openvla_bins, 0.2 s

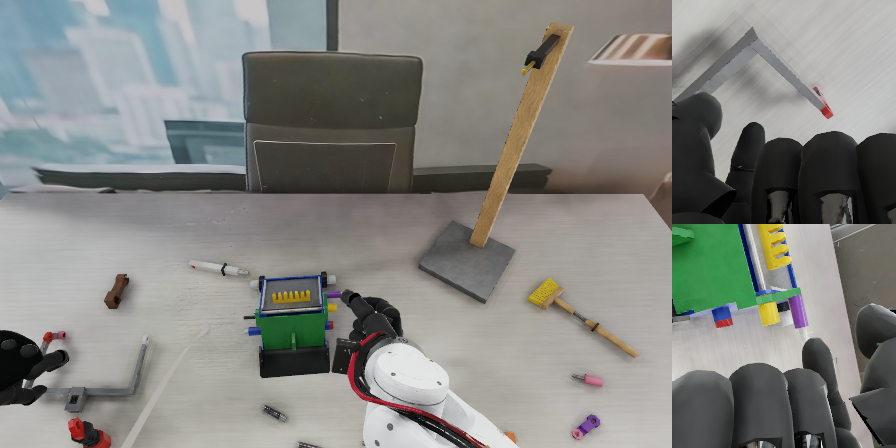R 24 122 657, -56 -67 49, -25 -43 -87, 23, tips -17 -131 192, -8 -160 191, -19 -117 104, -8 -115 99, 5 -116 88. L -464 248 658, 8 59 80, -1 -80 60, 20, tips -16 142 198, -11 164 190, -13 122 113, 1 121 103, 13 122 90. Camera 695, 0 -69 -73

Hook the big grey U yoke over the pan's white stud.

121 124 119 152 131 112 68 128 128 128 128 128 128 128 128 128 128 128 128 128 128 128 128 128 128 129 128 129 64 128 128 128 128 128 128 128 128 128 128 128 128 128 128 128
